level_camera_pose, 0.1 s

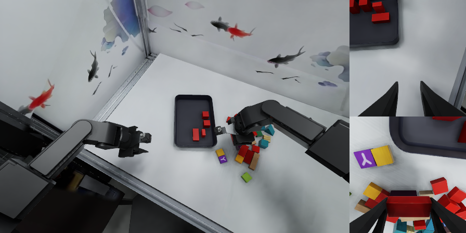R 252 615 244, 0 100 0, -9 0 100, 60. L -110 570 187, 57 82 6, -4 10 -99, 32. Base. Camera 682, 0 87 49, 100 0 0
R563654311500600500491500600060 L473643297557582506496510401032 B500500500

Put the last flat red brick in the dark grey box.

R563654311501600501491500600055 L473643297557582506496510401034
